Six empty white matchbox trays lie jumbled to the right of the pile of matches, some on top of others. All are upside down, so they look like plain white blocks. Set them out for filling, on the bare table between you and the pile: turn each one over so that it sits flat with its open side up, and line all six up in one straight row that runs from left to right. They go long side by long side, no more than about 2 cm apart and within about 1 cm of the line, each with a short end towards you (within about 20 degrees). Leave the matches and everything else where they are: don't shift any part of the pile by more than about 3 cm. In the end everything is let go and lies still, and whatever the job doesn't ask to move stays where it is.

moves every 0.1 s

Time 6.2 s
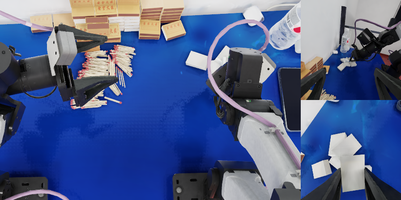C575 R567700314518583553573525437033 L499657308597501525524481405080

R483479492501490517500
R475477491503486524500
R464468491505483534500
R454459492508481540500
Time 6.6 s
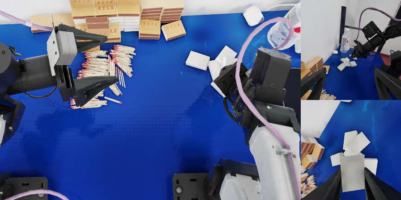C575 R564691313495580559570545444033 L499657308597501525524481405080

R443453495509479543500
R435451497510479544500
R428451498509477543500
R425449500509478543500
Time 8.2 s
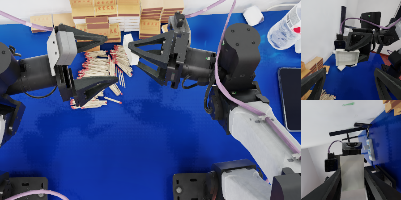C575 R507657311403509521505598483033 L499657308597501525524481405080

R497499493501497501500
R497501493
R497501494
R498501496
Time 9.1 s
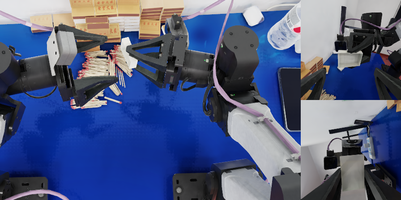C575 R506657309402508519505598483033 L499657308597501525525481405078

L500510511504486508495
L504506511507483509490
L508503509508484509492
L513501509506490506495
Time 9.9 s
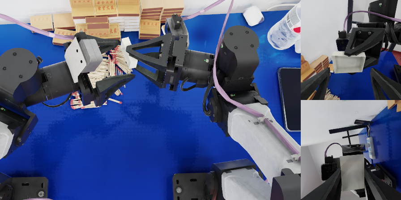C575 R506657309402508519505598483033 L506659309593509537538489408067

L506490508505499499500
L504491507504499499500
L503493506504500499500
L503492505504500499495
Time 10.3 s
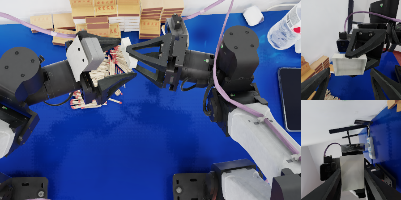C575 R506657309402508519505598483033 L507659309592508538538490408066

L503492505504500499495
L503492504504500499490
L502494502503500499490
L501497501502500500490
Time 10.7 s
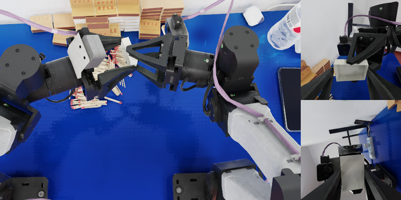C575 R506657309402508519505598483033 L507657310592506538538492408053

L500499500500500500490
L500500500500500500490
L500500501500500500490
L500500501500500500495
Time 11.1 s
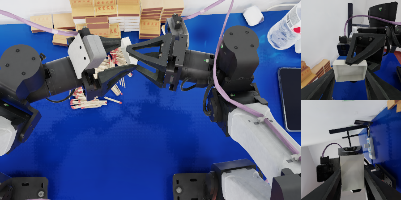C575 R506657309402508519505598483033 L508657310593506537538493408047

L500500501500500500495
R500500500500500500528 L500500501500500500495
R500500500500500500528 L500500501500500500505
R500500500500500500517
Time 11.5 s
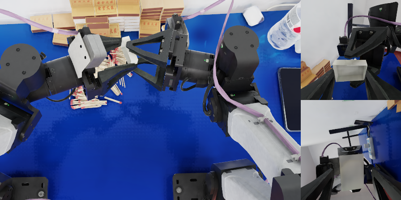C575 R506657309402508519505598483060 L508657311593506537538493408047

hold
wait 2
R505503498499498500500 L495504496498501501500
R511506496498496499500 L491507493497502502500
R518510496500497497500 L485515490494502506500
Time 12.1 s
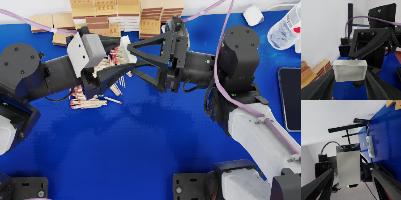C575 R508658308402509517506598482060 L507656311592507538538493408047

R522511498503498495500 L481522488490502509500
R524505500510497490495 L482529484487503516500
R526502501514496485495 L485534482485503522500
R532506498518491477500 L488535477483504530500
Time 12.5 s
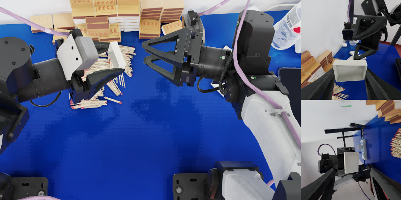C575 R515658312403517519516599493056 L502659309591521537539493408047

R539516491518487469500 L489535474482504537500
R547526496522484462500 L493540470482504541500
R554529501529480456500 L496546466482504544500
R558531505530476452500 L500551464484504545500
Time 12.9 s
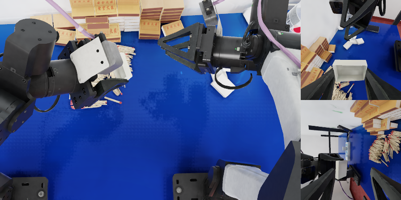C575 R525662317410539520542590514056 L505663303580553528535497406047

R559534507529473451500 L501552466486504545500
R554536504523472452500 L503553466489505544500
R547537501517473456500 L503551468491506544500
R542537502513474459500 L503551470493507543500
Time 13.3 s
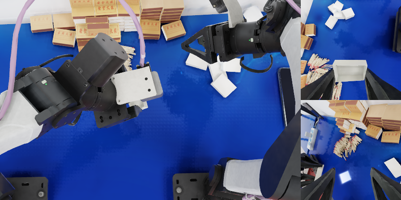C575 R540671322432571517569554548056 L513677293555583514524500403047

R541536507512474461500 L502550472494508543500
R538537509510473462500 L499550476494509541500
R534536511510472463500 L497549478495509540500
R528536512508470465500 L494542483496508534500
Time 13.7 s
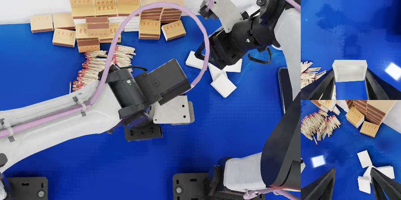C575 R549682324457590513567521571056 L520693286522598504509502400047

R525536511507470466500 L492535486497507529500
R518535507504473471500 L490525491497504521500
R513534502501475476500 L490520494498503515500
R507529496498482483500 L487517493498501511500
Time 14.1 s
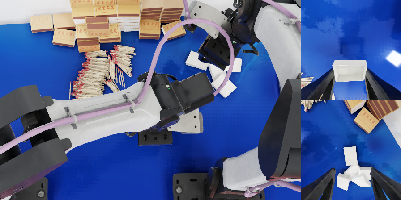C575 R552691327480597511547500588056 L523701285507600502504502400047

R503524494496487489500 L485518491497501509500
R502516493496493494500 L486513492497500508500
R503510494496497496500 L485510492497500507500
R503508494496499498500 L485508492498500507500
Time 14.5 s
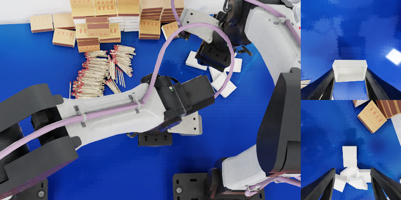C575 R552694327485598510540497592056 L523703285505600502503502400047

R503507494495499498500 L485506492498500507500
R502507493495499499500 L484507492498500507500
R502507493495500499500 L484507492497500507500
R501505493495500499500 L485506493497500507500
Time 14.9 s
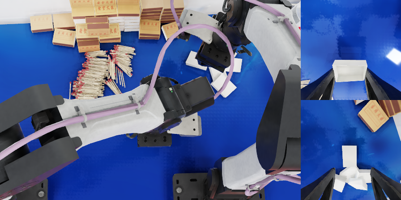C575 R553695327486599509539497592056 L522704284504600502503502400047

R501503494496500500500 L487505494498500506500
R500501495 L491503496498500504500
R500500497 L495501497
L498500499
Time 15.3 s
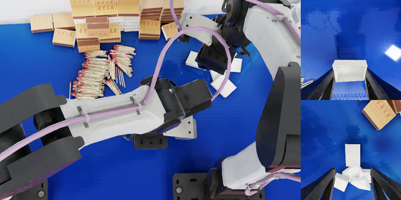C575 R553696325487599505539500592056 L519705283499600500503500400047

hold
hold
R500499502
R500499502
R500499502
R500499502
R500499502
R500499502
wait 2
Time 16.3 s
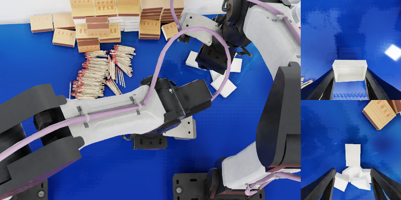C575 R553696325487599505539500592056 L519705283499600500503500400047

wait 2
R497508508503499502500 L504505502501500498500
R494517515506499504500 L507511503502500497500
R494524513505499503500 L506514503502500497500
R495527507503499502500 L504514502
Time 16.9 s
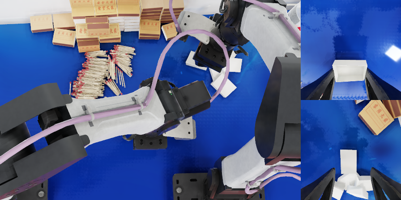C575 R552700328484598508538499592056 L519708283500600500503500400047

R497523501 L503510501501500499500
R498519499501500500500 L503507501
R498514498 L501506501
R498512498 L501506500
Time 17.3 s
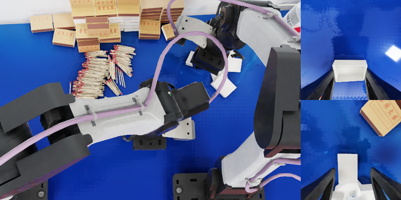C575 R552705328484598508538499592056 L519709283500600500503500400047

R498510497499500500500 L501505500
R498509496 L501506500
R498508496 L501505500
R498505496 L501505500
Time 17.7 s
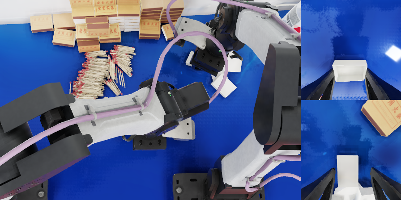C575 R552707328484598507538499592056 L519709283500600500503500400047

R498504496500500500495 L501505500500500500514
R498504496499500500495 L501505500500500500514
R498504496499500500490 L501504500500500500509
R498504496499500500490
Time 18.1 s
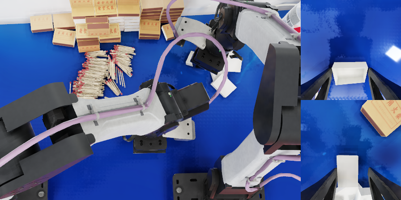C575 R552707328484598507538499592046 L520710283500600500503500400060

R498504496499500500490
R499503497500500500490
R499502499500500500490
R500501500500500500490
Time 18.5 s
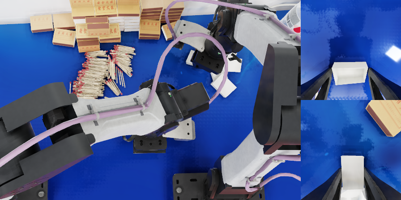C575 R551708327484598507538500593032 L520710283500600500503500400060

R500499501500500500490
R500500500500500500490
R500499500500500500495
R500499500500500500495
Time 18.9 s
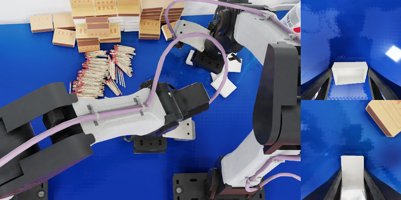C575 R551708327484598507538500593031 L520710283500600500503500400060

R499494498499501500495 L496497498499500502500
R498489495498501501505 L492493497498500503500
R496482496497503503500 L495485497499499502500
R494475498498505504500 L498477498499499500500
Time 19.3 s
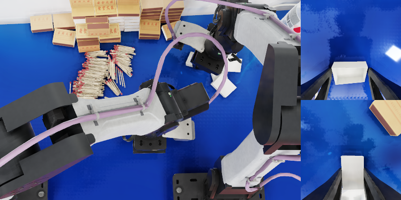C575 R551707326483598504539503592031 L519710283499600500503500400060

R490469501498512510500 L503472499498497494519
R487467501499518515500 L512468502499495486519
R483461499496525523500 L515459504499492476510
R480457497493531528500 L512455505498489470500
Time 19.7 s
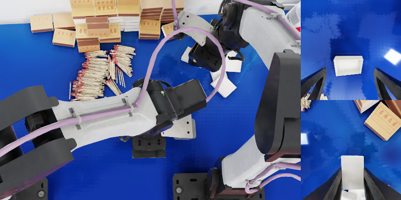C575 R547700325470595505552512585031 L519704282508600499506499400078

R477452497491534532500 L504449508497488465500
R473449495490534534500 L503445511497488461500
R468448493488532536500 L500442514498490457500
R466448491487530538500 L498441516498491456500
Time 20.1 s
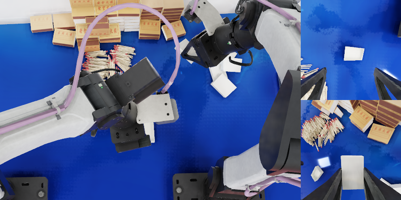C575 R540688325445583510568537563031 L514692286540592501519493402078

R464451488484528539500 L495441519499493455500
R464453486482527540500 L493439520501496454500
R463452487481524540500 L491437522505498453500
R462451491481523541500 L490434523508500453500
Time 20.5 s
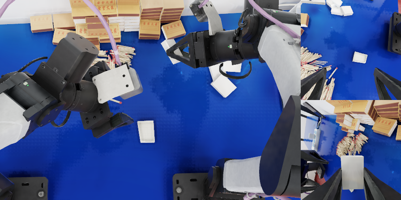C575 R529677319422561514561570536031 L506680294572569509530482406078

R461449495483519540500 L490430525513502452500
R460447496486514539500 L490426527517502453500
R460447493484511538500 L491430523517502455500
R461447489481509537500 L491433519517501458500
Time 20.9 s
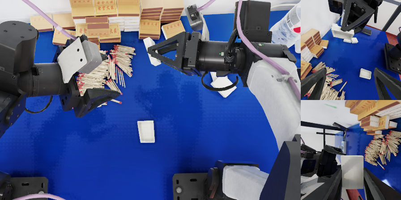C575 R517667314408534518537593510031 L499668304591535522531477408078

R466449490480507534500 L496438513519502464500
R469449493480507532500 L500442510521502469500
R476462494484504525500 L504458505516503478500
R481474493488502519500 L505473502511502485500
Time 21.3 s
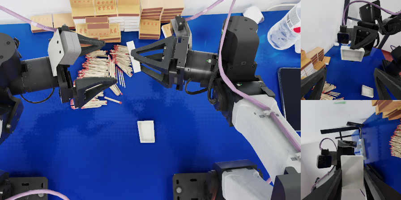C575 R508662309403516518513598484031 L499662308596510526527476407078

R489476497495502512500 L503477499510502490500
R496477504502502507500 L502479498509502493500
R499480506506502504500 L501478498509501495500
R500485505507502503500 L501482498508502496500
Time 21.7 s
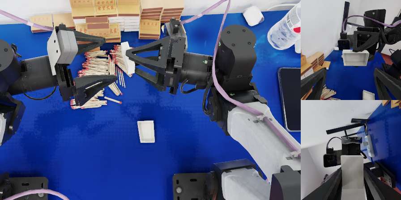C575 R506659308402510517506597478031 L499660309596504526527477406078

R500488504507502502500 L501485497506502497500
R501491503506502501500 L501487497506502498500
R501494502505501500500 L500490497504501499500
R501496502504501500500 L500492498503501499500
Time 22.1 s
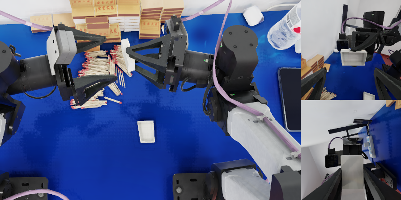C575 R506657309402508518505598481031 L499658308597502526525480405078

R501497501503501500500 L500493499
R501497501 L500497500
hold
L500498501
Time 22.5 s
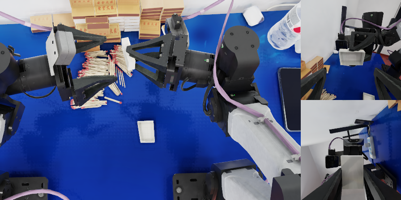C575 R506656309402507519504598483031 L499657308597501525525481405078

hold
hold
hold
hold
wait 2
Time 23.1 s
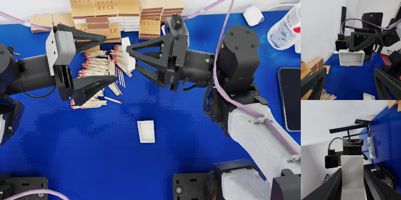C575 R506656309402507519504599484031 L499656308597501525525481405078

hold
hold
hold
L508498504500498499495
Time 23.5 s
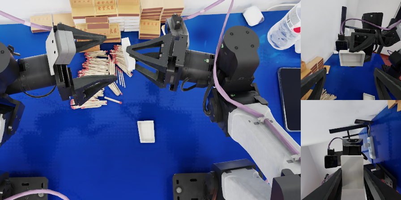C575 R506656309402508519504598483031 L499656308597501525524481405078

R500500500 L516495507500497497495
L520496507500497498490
L518499508500497499492
L513500507500497499500
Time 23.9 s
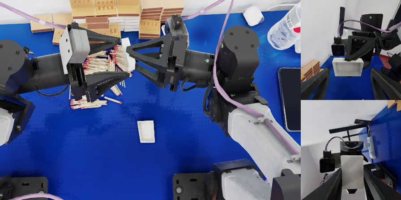C575 R506656309402508519505598483031 L505655308597500524523480405067

L511501506
L506502504500499500500
L503500503
L501500503
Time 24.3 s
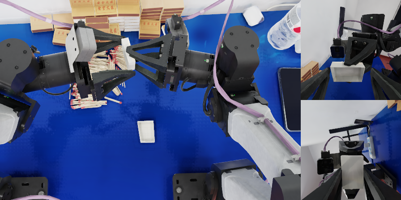C575 R506656309402508519505598483031 L507655309597500524523480405067

L501502502
L501502502500499500495
L501503502500499500495
L501503502500499500490
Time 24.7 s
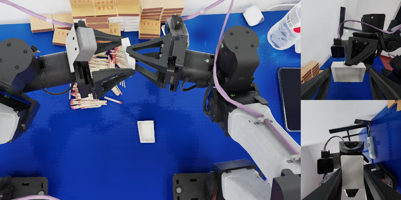C575 R506656309402508519505598483031 L507656309597500524524480405061

L501501501500499500490
L500499500501500499490
L500499500501500499490
L500499500501500500490
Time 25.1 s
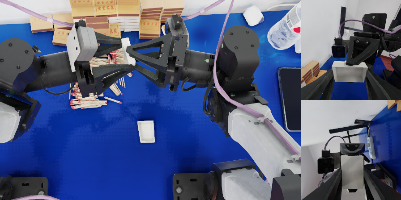C575 R506656309402508519505598483031 L508656309597500525524480405049

L499499499501500500490
L499500499500500500495
L499500499500500500495
R500499500500500500528 L499500499500500500495
